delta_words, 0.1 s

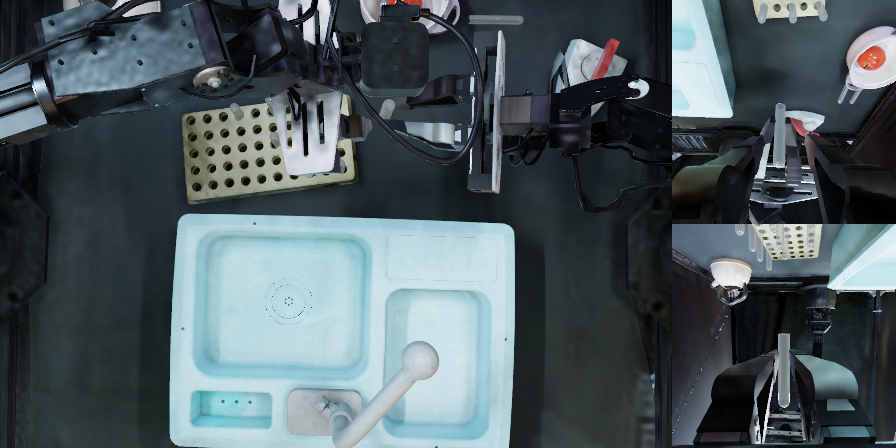R 58 659 134, -94 34 4, -4 0 -100, 9. L 24 616 138, 51 86 2, -4 0 100, 31. Camera 875, 0 100 4, 100 0 0

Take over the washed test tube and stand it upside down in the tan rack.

R left 3 down 1 away 4 tipaway 0 close 9 L right 20 down 8 tipaway 0 open 1
